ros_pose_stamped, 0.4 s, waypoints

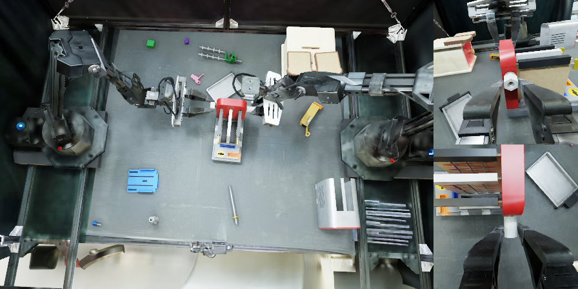R 89 -90 102, 3 49 -87, 100 -6 0, 17. L 97 39 96, -7 -100 0, -100 7 -7, 18. Camera -277 1 1035, 26 2 -97, 4 -100 -1
right_pose: {position: {x: 0.0886, y: -0.0898, z: 0.1018}, orientation: {x: -0.704, y: -0.663, z: -0.185, w: 0.174}}
right_gripper: {position: 0.0167}
left_pose: {position: {x: 0.0973, y: 0.0391, z: 0.0964}, orientation: {x: 0.465, y: -0.534, z: 0.498, w: 0.501}}
left_gripper: {position: 0.0183}

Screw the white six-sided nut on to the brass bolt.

right_pose: {position: {x: 0.0896, y: -0.0879, z: 0.1027}, orientation: {x: -0.703, y: -0.662, z: -0.189, w: 0.178}}
right_gripper: {position: 0.0000}
left_pose: {position: {x: 0.0980, y: 0.0400, z: 0.0985}, orientation: {x: 0.232, y: -0.671, z: 0.651, w: 0.269}}
left_gripper: {position: 0.0000}
